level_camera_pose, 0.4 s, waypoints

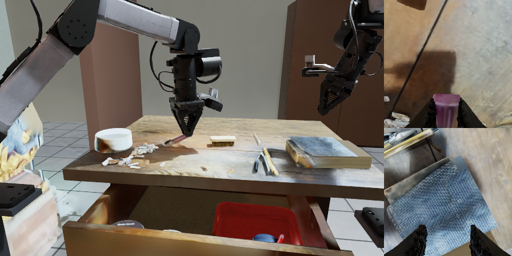R 343 155 694, -31 93 19, 55 1 84, 39. L -13 222 714, 4 100 2, 36 0 -93, 20. Camera 287, 0 29 96, 100 0 0
R586539423469593519555501584039 L497556428504600502536500407020

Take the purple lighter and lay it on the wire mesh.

R586539423469593519555501584040 L499547425514599499569490428008
